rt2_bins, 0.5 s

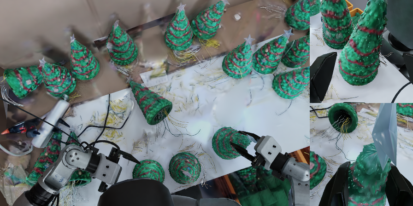R 144 -272 147, 68 57 -46, 63 -77 -2, 34. L 103 44 135, -50 -72 -47, -83 56 2, 81. Camera 136 -31 855, 22 -5 -97, -21 -98 0

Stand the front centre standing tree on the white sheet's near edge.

0 112 136 103 127 128 132 255 132 135 132 128 128 128 0
